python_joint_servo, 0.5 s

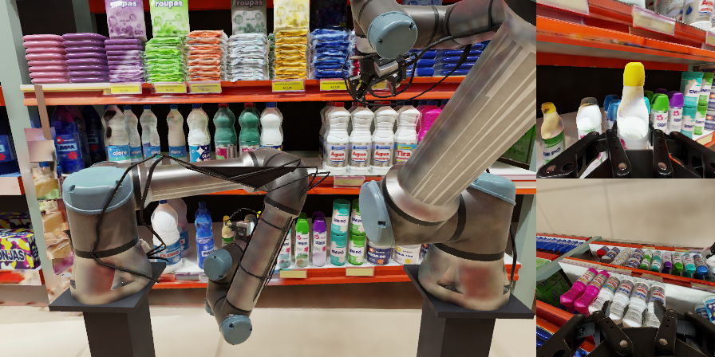R joints 100 -130 130 -127 -114 -2, 336 -265 859, 62 -30 -73, 5 94 -34, 76. L joints 26 -1 117 -285 -49 172, 484 68 379, 91 -38 -14, -38 -93 1, 48. Camera -553 -1 866, 97 5 -25, 4 -100 -2
right.servo_j([1.747, -2.277, 2.267, -2.221, -1.986, -0.042])
right.gripper.move(0.076)
left.servo_j([0.461, -0.011, 2.044, -4.982, -0.855, 3.002])
left.gripper.move(0.048)

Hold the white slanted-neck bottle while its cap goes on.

left.servo_j([0.510, 0.059, 2.040, -4.978, -0.616, 2.931])
left.gripper.move(0.009)
